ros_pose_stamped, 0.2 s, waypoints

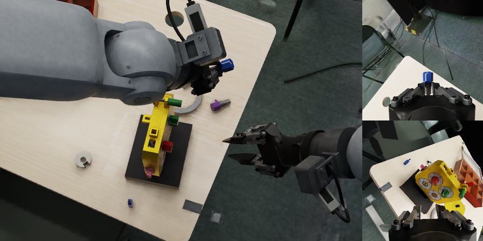R 410 66 193, 0 71 -70, 50 61 62, 31. L 522 138 258, 55 -22 -80, -72 -62 -32, 14. Camera 108 33 1015, 35 15 -92, 40 -92 0
right_pose: {position: {x: 0.4097, y: 0.0662, z: 0.1931}, orientation: {x: -0.239, y: -0.891, z: -0.372, w: 0.100}}
right_gripper: {position: 0.0307}
left_pose: {position: {x: 0.5218, y: 0.1380, z: 0.2580}, orientation: {x: -0.843, y: 0.436, z: -0.313, w: 0.028}}
left_gripper: {position: 0.0143}

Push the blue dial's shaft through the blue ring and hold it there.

right_pose: {position: {x: 0.4088, y: 0.0665, z: 0.1921}, orientation: {x: -0.239, y: -0.891, z: -0.372, w: 0.100}}
right_gripper: {position: 0.0316}
left_pose: {position: {x: 0.5076, y: 0.1611, z: 0.2751}, orientation: {x: -0.804, y: 0.482, z: -0.347, w: 0.033}}
left_gripper: {position: 0.0000}
